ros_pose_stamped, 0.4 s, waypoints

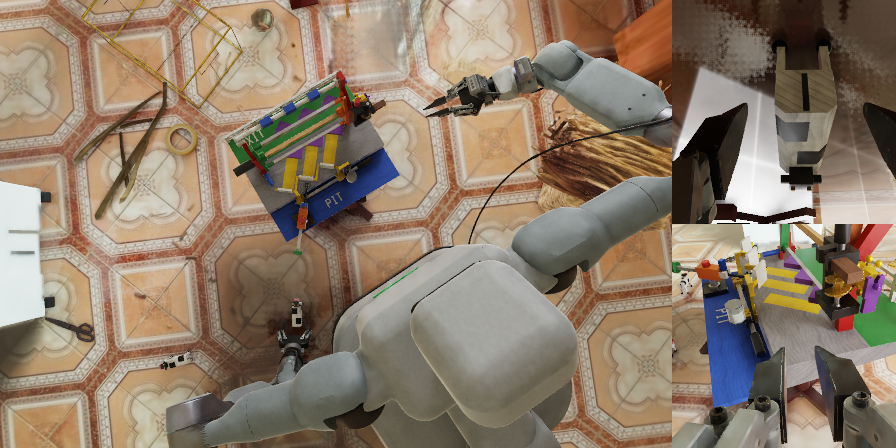R 373 -284 456, 30 88 -37, 94 -33 -3, 18. L 92 335 49, 42 -28 -87, 56 83 0, 66. Camera 223 91 1533, 4 -3 -100, -56 -83 0
right_pose: {position: {x: 0.3728, y: -0.2845, z: 0.4557}, orientation: {x: -0.681, y: -0.469, z: -0.451, w: 0.336}}
right_gripper: {position: 0.0181}
left_pose: {position: {x: 0.0923, y: 0.3352, z: 0.0491}, orientation: {x: 0.282, y: 0.924, z: -0.075, w: 0.248}}
left_gripper: {position: 0.0656}

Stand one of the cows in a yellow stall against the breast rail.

right_pose: {position: {x: 0.3728, y: -0.2844, z: 0.4559}, orientation: {x: -0.681, y: -0.468, z: -0.451, w: 0.337}}
left_pose: {position: {x: 0.0942, y: 0.3331, z: 0.0452}, orientation: {x: 0.286, y: 0.923, z: -0.071, w: 0.246}}
left_gripper: {position: 0.0650}
